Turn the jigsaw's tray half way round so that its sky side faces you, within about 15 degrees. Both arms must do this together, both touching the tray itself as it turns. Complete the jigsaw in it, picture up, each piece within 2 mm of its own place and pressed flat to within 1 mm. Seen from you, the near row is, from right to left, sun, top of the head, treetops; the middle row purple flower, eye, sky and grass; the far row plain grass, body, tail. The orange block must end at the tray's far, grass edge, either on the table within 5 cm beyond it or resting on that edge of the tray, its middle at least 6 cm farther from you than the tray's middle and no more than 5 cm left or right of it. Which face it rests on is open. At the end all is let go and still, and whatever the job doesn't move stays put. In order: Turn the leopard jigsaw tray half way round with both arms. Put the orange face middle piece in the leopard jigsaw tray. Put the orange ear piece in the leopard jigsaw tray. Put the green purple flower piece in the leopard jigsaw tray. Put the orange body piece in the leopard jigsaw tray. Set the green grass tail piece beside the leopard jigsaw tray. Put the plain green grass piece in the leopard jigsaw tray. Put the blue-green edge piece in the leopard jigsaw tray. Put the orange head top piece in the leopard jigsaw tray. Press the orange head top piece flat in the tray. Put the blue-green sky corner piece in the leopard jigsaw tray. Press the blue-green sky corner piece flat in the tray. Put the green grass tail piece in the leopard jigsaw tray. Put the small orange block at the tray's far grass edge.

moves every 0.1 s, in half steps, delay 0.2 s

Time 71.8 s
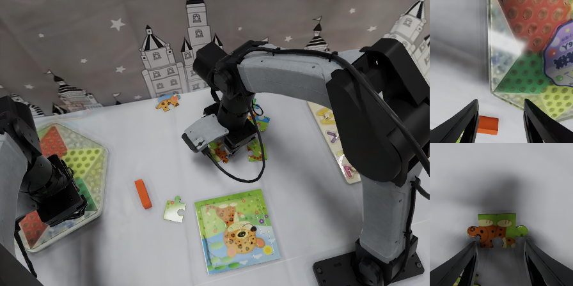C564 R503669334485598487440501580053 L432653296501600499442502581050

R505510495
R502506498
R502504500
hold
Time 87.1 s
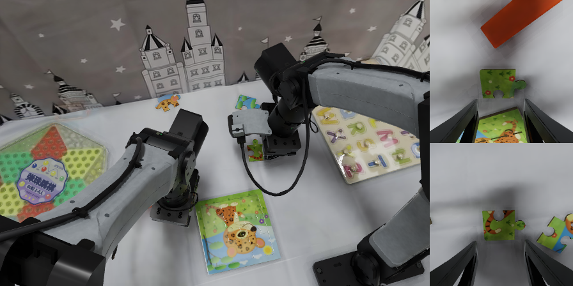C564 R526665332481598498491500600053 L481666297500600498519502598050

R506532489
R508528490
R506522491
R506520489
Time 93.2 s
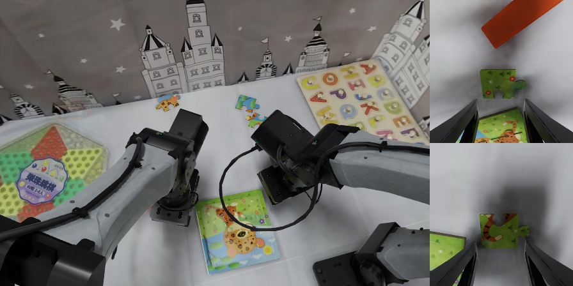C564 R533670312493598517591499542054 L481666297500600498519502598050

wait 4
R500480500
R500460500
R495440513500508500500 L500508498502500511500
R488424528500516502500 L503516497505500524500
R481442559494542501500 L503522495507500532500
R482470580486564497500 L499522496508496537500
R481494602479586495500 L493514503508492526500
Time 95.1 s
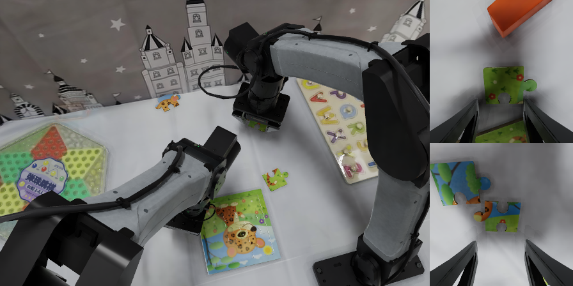C564 R522666346500600501593500463054 L482670295480598501521503598050

R503494503498508500500 L497506505
R503494503498506500500 L497506505
R503494503 L497506505
R505494503 L497506505
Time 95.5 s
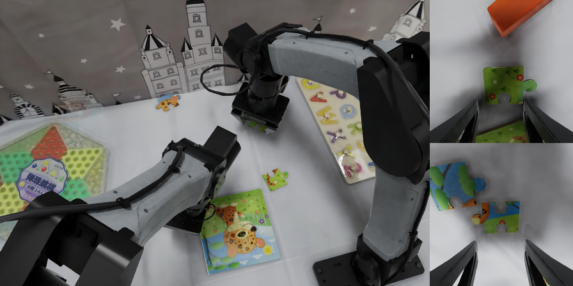C564 R522666345500600500590500457054 L482670295480598501521503598050

R505498503 L497506505
L497506505
L497506505
L497506503
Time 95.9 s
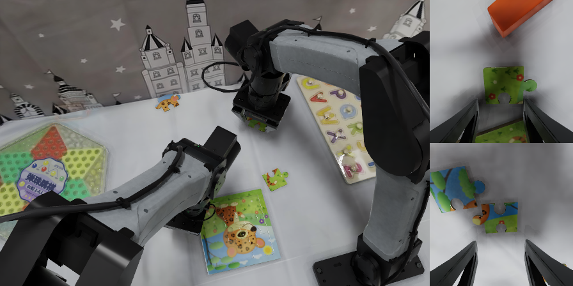C564 R523665346500600499590500455054 L482670295480598501521503598050

L497496505
L497484505
L497476505
L497468503
L499468504
L501470506
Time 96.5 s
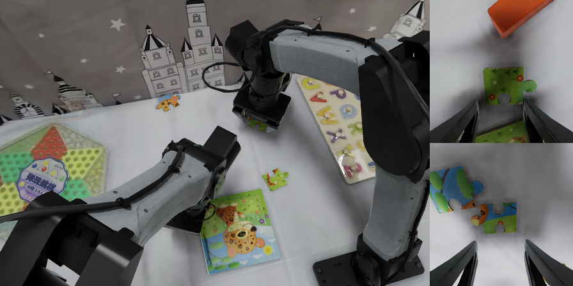C564 R523665346500600499589499455054 L482670295480598501521503598050

L501476506
L501478504
L501478504
L501480504
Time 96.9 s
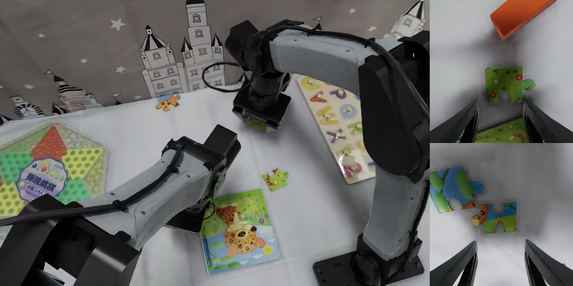C564 R523665346500600499589499455054 L482668295479598501521503598050

L501482504
L500490502
L498496500
hold
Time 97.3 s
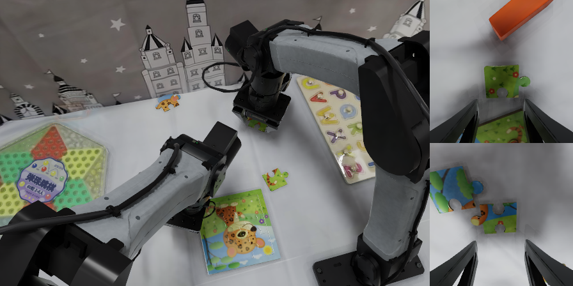C564 R523665346500600499589499455054 L482666296480598503520501598050

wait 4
L500508502
L499516504500498500500
L499522504
L497528505500496500500
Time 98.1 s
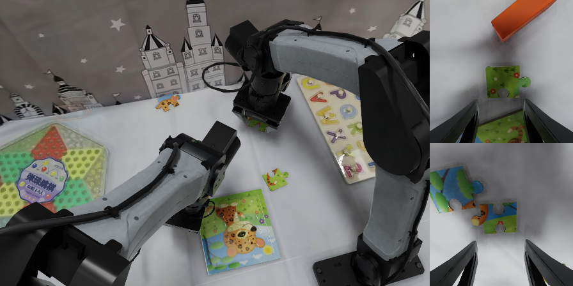C564 R523665346500600499589499455054 L482666296480598502520502598050

L498532502
L497534497
L497532495
L497526495
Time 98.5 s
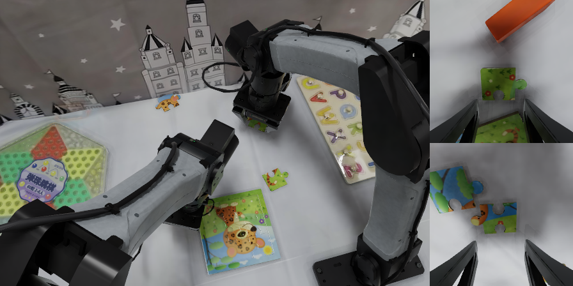C564 R523665346500600499589499455054 L482667297481598503518500598050

L497524493
L497522493
L497520493
L497520493
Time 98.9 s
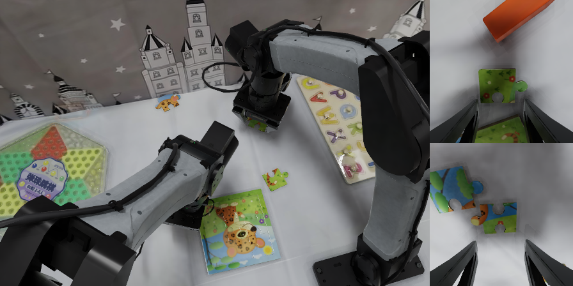C564 R523665346500600499589499455054 L482668297481598504518500598050

L497520493
L497516493
L499510496
L500506498
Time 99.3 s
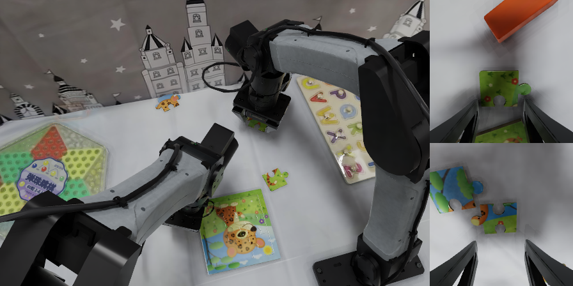C564 R523665346500600499589499455054 L481669297480598503518501598050

L500506498
L500506498500500500476
L500506498500500500476
L499504496498500500486
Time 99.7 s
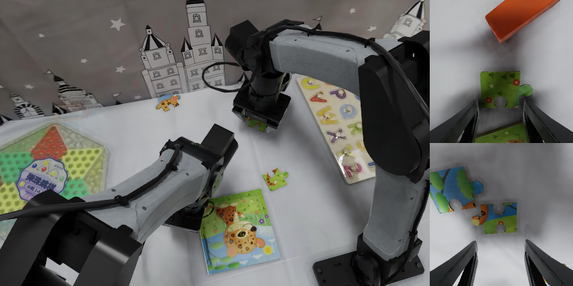C564 R523665346500600499589499455054 L481670297480598503518501598045

L499504494498500500489
L499486494498500500489
L499466496498500500489
L503446495498510500490
L507426497498518500490
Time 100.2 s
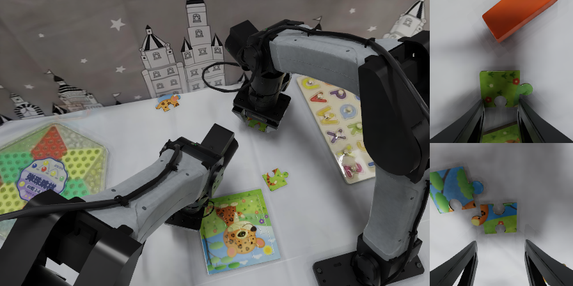C564 R523665346500600499589499455054 L481670297480598503518501598038

L520434504500546498490
L528452504500570498490
L533472501498594500490
L538480504500608500490
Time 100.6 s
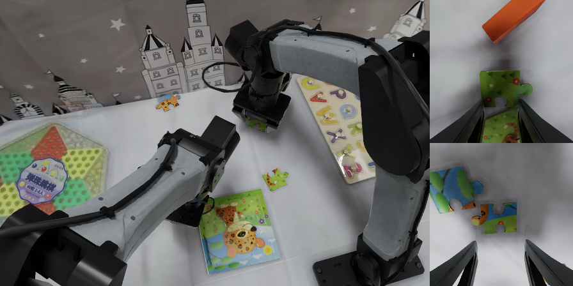C564 R523665346500600499589499455054 L482663297481598504527501596038

L541482509502618500490
L546484512505622497490
L549482517505624495490
L553482518505624495490
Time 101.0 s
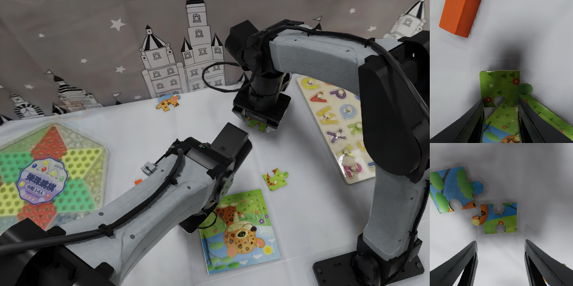C564 R523665346500600499589499455054 L487663296484598509569505572038

L558482517504626493490
L562482516504628491490
L562482514504628491490
L564482514505628489490
